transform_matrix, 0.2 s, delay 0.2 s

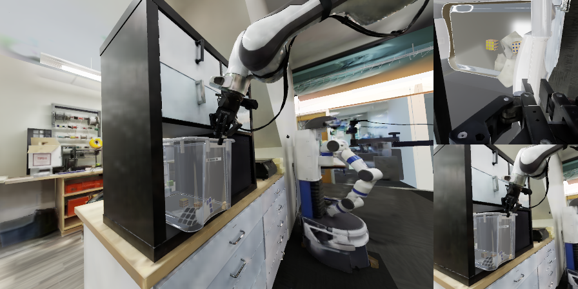R 719 14 278, 42 -1 -91, -91 4 -42, 16. Camera 442 428 243, 57 -82 4, -82 -57 -6
matrix: -0.038 -0.907 0.420 0.719 -0.999 0.036 -0.012 0.014 -0.004 -0.420 -0.907 0.278; gripper: 0.016

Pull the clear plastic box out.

matrix: -0.038 -0.907 0.420 0.656 -0.999 0.037 -0.012 0.018 -0.004 -0.420 -0.907 0.275; gripper: 0.000
